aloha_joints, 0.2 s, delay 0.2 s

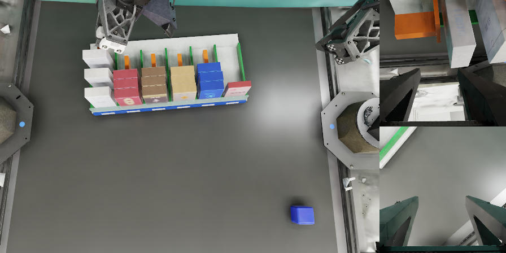R joints -43 -42 46 1 60 -1, 154 -295 215, 29 33 -90, 75 -67 0, 43. L joints 28 23 -2 8 103 23, 184 184 138, -13 56 -82, -99 -11 9, 32. Camera -137 -3 677, 21 -3 -98, 1 -100 4
[0.484, 0.395, -0.032, 0.145, 1.801, 0.404, 0.57, -0.745, -0.739, 0.807, 0.016, 1.049, -0.017, 0.76]

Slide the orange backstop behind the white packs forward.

[0.752, 0.412, 0.037, 0.060, 1.530, 0.669, 0.58, -0.745, -0.739, 0.807, 0.016, 1.049, -0.017, 0.76]
